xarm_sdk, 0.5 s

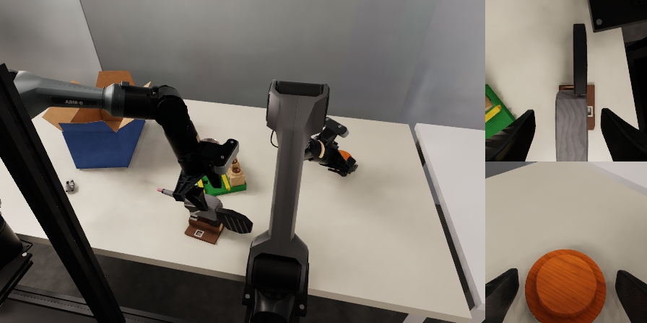R 464 -428 28, 58 -59 -56, -71 -71 2, 94. L 168 -128 113, -1 -29 -96, -98 18 -5, 64. Camera -316 -294 630, 75 15 -64, 20 -98 1
right.set_servo_cartesian([464.3, -428.2, 28.2, 178.0, -55.7, -43.3])
right.set_gripper_position(800)
left.set_servo_cartesian([168.0, -128.4, 112.6, -177.3, -16.4, -100.9])
left.set_gripper_position(544)

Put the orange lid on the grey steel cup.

right.set_servo_cartesian([464.8, -427.6, 28.0, 178.2, -55.5, -43.3])
right.set_gripper_position(801)
left.set_servo_cartesian([165.5, -117.8, 127.5, -177.9, -16.4, -100.7])
left.set_gripper_position(545)
